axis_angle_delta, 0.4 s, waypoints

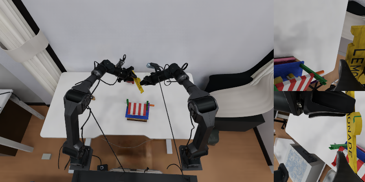R 387 -49 332, 10 72 -68, 39 -66 -64, 31. L 449 14 307, 16 -72 -67, 17 -65 74, 25. Camera -135 -16 1090, 52 1 -85, 1 -100 -1

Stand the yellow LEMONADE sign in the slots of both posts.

right position: 0.0 0.0 0.0; rotation: 0.71 -0.69 -0.13 0.1
left position: -0.7 -0.2 1.4; rotation: -0.47 -0.23 -0.85 1.2; gripper: 0.0
